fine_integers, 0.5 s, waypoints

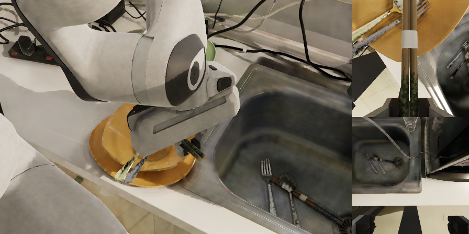R 330 -260 354, 5 1 -100, -2 -100 -1, 78. L 300 206 148, -12 -20 -97, 87 -50 0, 17. Camera -117 7 733, 59 32 -74, 49 -87 1
32972,-26037,35353,-31262,355,-834,7796,29951,20570,14765,26092,15076,-3085,1710

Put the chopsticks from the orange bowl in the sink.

32975,-26037,35355,-31262,354,-836,7796,42352,12578,9935,29394,10045,-581,1214
